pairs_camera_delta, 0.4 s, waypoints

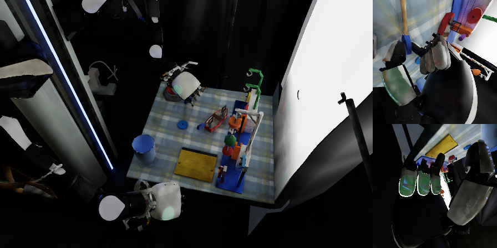R -96 188 741, -16 -43 89, -93 -23 -28, 48, tips 49 114 70, 59 47 83, 27 85 -4, 45 78 -12, 57 81 -32. L 5 -100 1065, -15 70 70, 70 58 -42, 9, tips 38 -91 70, 39 -60 75, 18 -76 6, 34 -76 -8, 48 -75 -21. Camera 815, 0 -61 -79

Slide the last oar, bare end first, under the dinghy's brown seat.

R: position x=+0 y=+0 z=+0 grip=+5 thumb thumb_x=+0 thumb_y=+0 thumb_z=+0 index index_x=+0 index_y=+1 index_z=+0 ring ring_x=+0 ring_y=+0 ring_z=+0 | L: position x=+30 y=+75 z=-144 rotation rx=-5.2 ry=-8.3 rz=+5.3 grip=-9 thumb thumb_x=+0 thumb_y=+0 thumb_z=+0
